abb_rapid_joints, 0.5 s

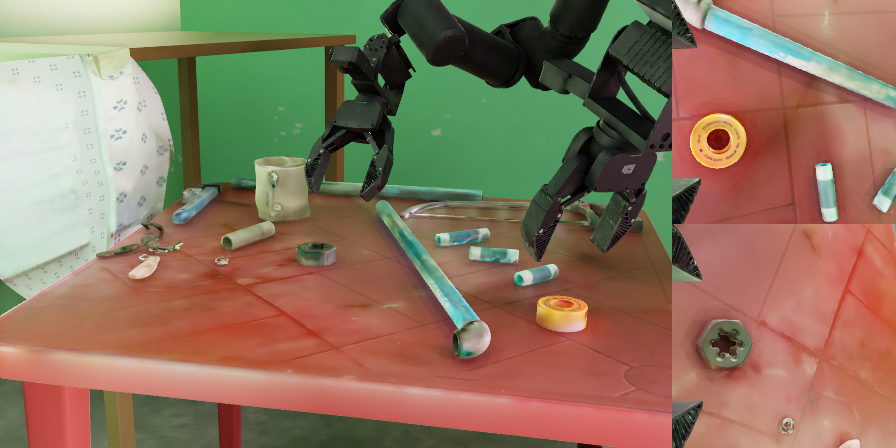R joints 1 -40 5 -126 -6 65 45, 439 -234 90, 43 43 -80, 71 -70 1, 88. L joints -15 64 -39 -153 25 78 -28, 254 141 97, 13 -38 -92, -97 -25 -4, 95. Camera 701 937 373, -21 -94 -26, -98 22 0
T_ROB_R: MoveAbsJ [1.5,-39.5,4.6,-126.0,-5.5,65.4,44.9], vmax, fine, tool0;
T_ROB_R: g_MoveTo 88.1;
T_ROB_L: MoveAbsJ [-14.7,63.6,-39.3,-153.4,25.3,77.6,-27.7], vmax, fine, tool0;
T_ROB_L: g_MoveTo 95.0;

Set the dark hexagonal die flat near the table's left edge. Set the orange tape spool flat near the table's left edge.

T_ROB_R: MoveAbsJ [-0.5,-40.0,6.7,-124.3,-5.3,65.2,45.5], vmax, fine, tool0;
T_ROB_R: g_MoveTo 87.3;
T_ROB_L: MoveAbsJ [-25.3,65.0,-51.5,-153.3,26.0,77.1,-28.7], vmax, fine, tool0;
T_ROB_L: g_MoveTo 89.9;
